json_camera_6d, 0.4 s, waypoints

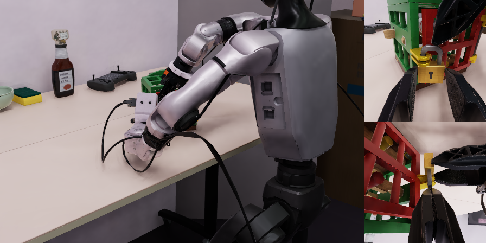R -55 -51 1279, -49 78 39, -25 30 -92, 0. L -65 -9 1282, 22 -32 92, 98 6 -21, 30. Camera 466, 0 -95 -32
{"right": {"position": [-0.055, -0.051, 1.279], "rotation": [0.835, 0.548, -0.051, -0.255, 0.303, -0.918], "gripper": 0.000}, "left": {"position": [-0.065, -0.009, 1.282], "rotation": [-0.009, -0.946, -0.323, 0.975, 0.063, -0.213], "gripper": 0.030}}

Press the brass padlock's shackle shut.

{"right": {"position": [-0.054, -0.041, 1.282], "rotation": [0.840, 0.540, -0.045, -0.249, 0.311, -0.917], "gripper": 0.000}, "left": {"position": [-0.064, -0.013, 1.281], "rotation": [0.006, -0.942, -0.335, 0.975, 0.080, -0.208], "gripper": 0.000}}
